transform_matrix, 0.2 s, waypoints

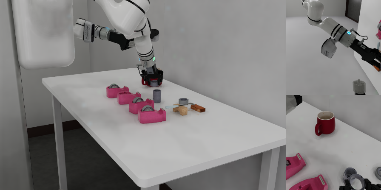R 421 -22 105, 46 50 -73, 76 -65 2, 34. L 391 95 250, 48 -86 -17, -8 15 -99, 3. Camera -184 -1149 440, 42 86 -29, 90 -44 0
right matrix: 0.465 0.759 0.455 0.421 0.568 -0.650 0.505 -0.022 0.679 0.024 -0.733 0.105; gripper: 0.034
left matrix: -0.875 -0.082 0.478 0.391 -0.485 0.151 -0.862 0.095 -0.001 -0.985 -0.171 0.250; gripper: 0.003

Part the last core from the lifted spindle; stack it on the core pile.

right matrix: 0.520 0.735 0.434 0.424 0.560 -0.678 0.476 -0.025 0.644 -0.004 -0.765 0.103; gripper: 0.000
left matrix: -0.875 -0.082 0.478 0.391 -0.485 0.151 -0.862 0.095 -0.001 -0.985 -0.172 0.250; gripper: 0.000
